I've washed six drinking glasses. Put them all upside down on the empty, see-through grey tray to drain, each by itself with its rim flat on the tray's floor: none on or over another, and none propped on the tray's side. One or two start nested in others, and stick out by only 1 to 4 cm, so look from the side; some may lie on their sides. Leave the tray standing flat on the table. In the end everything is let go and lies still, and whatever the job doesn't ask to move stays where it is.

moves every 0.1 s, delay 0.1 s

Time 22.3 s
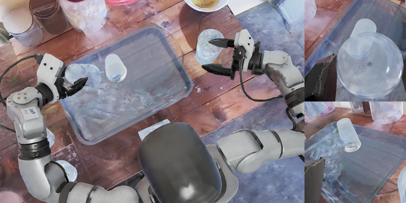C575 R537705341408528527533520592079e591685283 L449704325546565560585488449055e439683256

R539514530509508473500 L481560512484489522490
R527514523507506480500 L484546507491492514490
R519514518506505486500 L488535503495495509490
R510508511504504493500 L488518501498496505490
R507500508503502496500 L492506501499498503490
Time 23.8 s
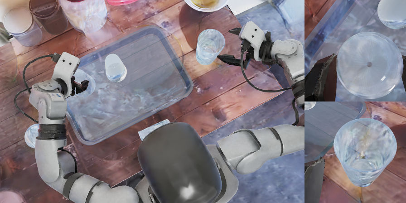C575 R548712349422551537544501590079e591680286 L444723328526581552591498458055e442687262

hold
R498507501 L500503500
R496514502 L500507500
R492527504500499500500 L501513500
R490539504 L502517500
R489540504499500499500 L502517501
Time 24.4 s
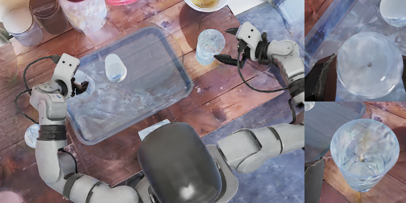C575 R545717352421548538543500590079e590683288 L444727328525581552591499458055e442689262

R490536502 L501515501
R490528502 L501512501
R490523502 L501510501
R490519502 L501508501
R489516502 L501508501
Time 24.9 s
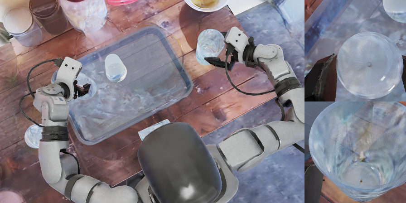C575 R540728354421549538544501590079e586691291 L444731328525581553591499458055e443692262

R492511501500499499460 L502507499499500499526
R496507499500499499460 L502507498499500499526
R499505498500499499460 L502507498498500499522
R499505498499499499460 L502505498498500499505
R499505498499499499460 L502505498
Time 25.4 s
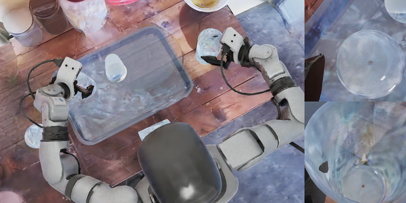C575 R539729355421548538544500590070e585692292 L444732328525581553591499458079e443692262

R499505498 L502504498
R499504498 L502503499
R499497498 L501496497
R499489498 L499488495
R491476492496499506490 L499471490503501497500
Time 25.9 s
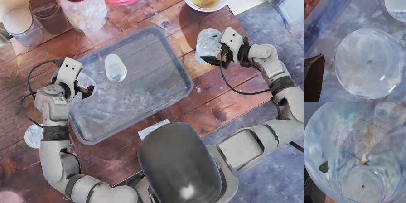C575 R539729354422550538543500590070e586692292 L443731328525582552591499459079e442692260

R483463488495499514490 L502459487506502493500
R467450483494497525490 L510453485513504484500
R458441481494496531490 L519456484518506476500
R453441478492495535490 L523457485523506472500
R454445475490495535490e495518495 L524453488525506472500
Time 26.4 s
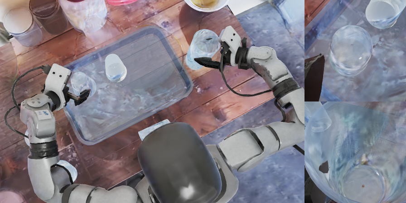C575 R528716346410531531539525589070e587692289 L446717320543565563588485455079e439692251

R454446474489494535490e492523497 L524451488526506472500
R455446473489493534490 L523452487526505472500
R456448472489493534490 L523453486526505471500
R456449471488493534490 L523453486526504471500
R456452470486492533490 L522455485526503471500
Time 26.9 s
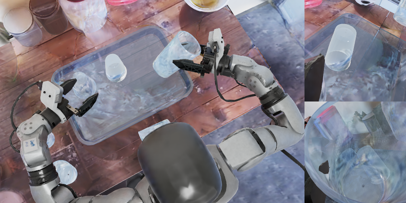C575 R509698336403491524515556582070e581702288 L456702315565518574575467443079e442702241

R457452469486492533490 L521457484525503472500
R458454469485493532490 L522458483524503472500
R458454469485493532490 L521459483524502472500
R463459472486493528490e449531493 L520465484521502475500
R468463475488494525490e449525490 L518470485518502478500
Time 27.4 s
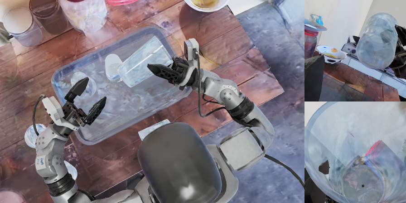C575 R490681325414455524480573566070e567715287 L466686310562465570558461429079e451714238

R477472480492495518490 L514478488513502484500
R483478482496496513490 L512484490510502488500
R492484487499497508490 L507491493506501494500
R497487489501497506490 L505495495503501497500
R500488491502498504490 L504498497
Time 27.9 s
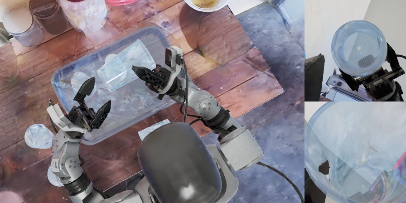C575 R483676322421446527468575558070e554721284 L469680308555447564553463424079e459720238

R500488492502498505490 L504499497
R501488492502498505490 L503500497
R501488492502497505490 L503500497
R501490493502498504490 L503500498
R500493496501498503490 L503500498
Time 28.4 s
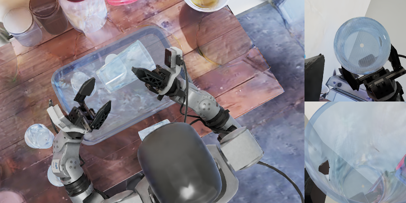C575 R483673320422443525466573559070e554721284 L469679307555447564552463424079e459720238

R500497498 L502500499
hold
hold
hold
L505498505
L510495509
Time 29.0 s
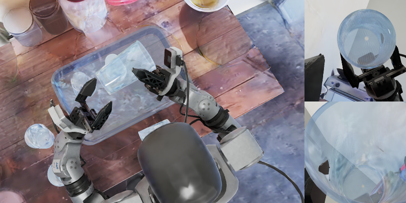C575 R483673319422442524464573559070e554721285 L470679307556446563551462423079e459720239

L517490516
L521488521
L520489520
L516492517
L509497510498500501460
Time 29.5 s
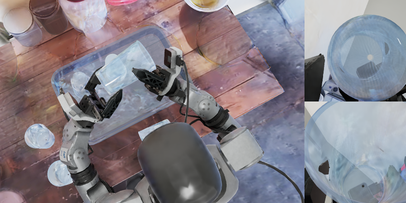C575 R483673319422442524464572559070e554721285 L477674314555445563551462422079e460721245

L505499506499500501460
L502501503499499501460
L501501502499500501460
L501501502499500501460
L501501502499500501460
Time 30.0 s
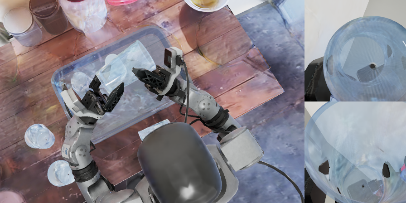C575 R483673320422442524464573558070e554721285 L478673315555445563551462423063e461720247

R500501500500500499514 L501501502
R500501499500500499511 L501501502
R500501499500500499510
L499498499
L498497499
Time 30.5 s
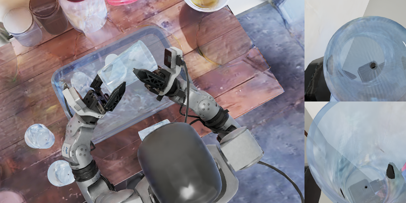C575 R483672319423442524463573558080e554721284 L479675316556448564551461423063e461720247

L498497499
L498498500
R505504499 L498498500
R510508498 L499499499
R520516494502500499500
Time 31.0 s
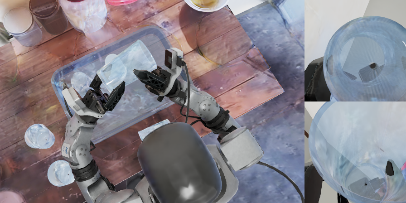C575 R484674319422442525464573558080e557720283 L478674316556447564551461423063e460720247

R527520491504499498500
R528524488512497492500 L495501496500500501490
R525524486519494488500e534486496 L489502492499500502490
R522525485525493484500e531483503 L485507490495501509490
R521528488525493483500 L484512491491502514490
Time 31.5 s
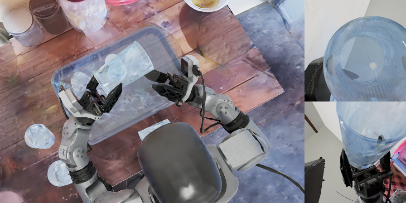C575 R496685312413452505469563571080e571715279 L475676313560454566555463425063e455717244

R520529489525493482500 L484518493487502521490
R519528490525493482500 L484519493485502524490
R519529491526494482500 L484522494483502527490
R519528491526494482500 L483524495483501528490
R519528492526494482500 L483526496482501528490
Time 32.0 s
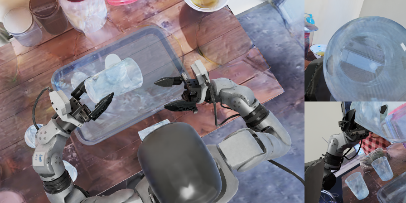C575 R503697306405476481472543586080e580708281 L469683310572491569564471429063e445706240

R519528492527493482500 L484528496481501528490
R518528492527493483500 L483529497481500528490
R518528492528493483500 L483530497481499528490
R518528492528493483500 L482531497481499529490
R517529491529492483500 L481533496481499529490
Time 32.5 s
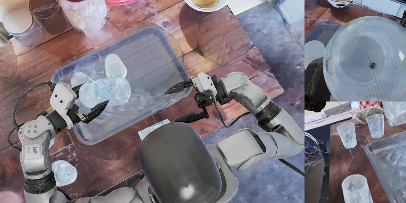C575 R510709301406511466468516594080e585702280 L464694308568540562572483432063e438691240

R516529491528492483500 L482536496481499529490
R514530491528492484500 L482539496481498529490
R511529493525493486500e504496492 L483541496483498526490
R508527494522494488500 L482543496484497524490
R504524495515496491500 L485536497490497516490
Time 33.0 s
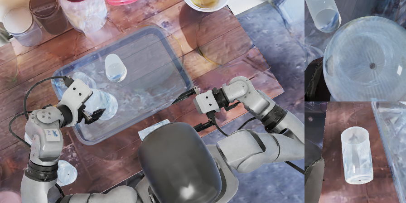C575 R515721296417544466458489590080e588698278 L459710305545577544574495433063e436684244

R501521495510497493500 L489527500495497510490
R499513499505499496500 L491514502499497505490
R500506500502500498500 L492504504501497503490
R501502502 L493499504502497502490
R502502502 L493497504502497501490
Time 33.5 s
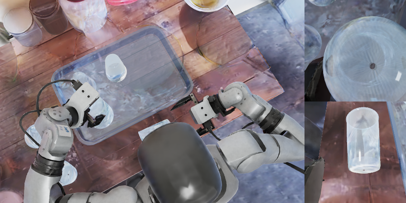C575 R515726294421551467453484587080e587699277 L459718304540583539574496432063e436685245

R502502502 L493497504502497501490
R502502502 L493497504502497501490
R501501502 L494497503502497501490
R501501502 L496498502
R501501502 L497499501
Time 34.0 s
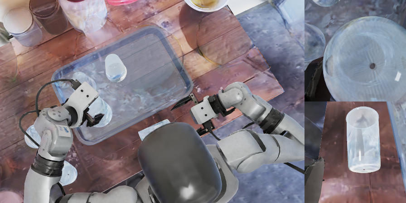C575 R515726294421551467454485587080e587699277 L458717305539583541575498433063e436685245

L498500500
hold
hold
hold
R495506499 L500504500
R491512498 L500509500
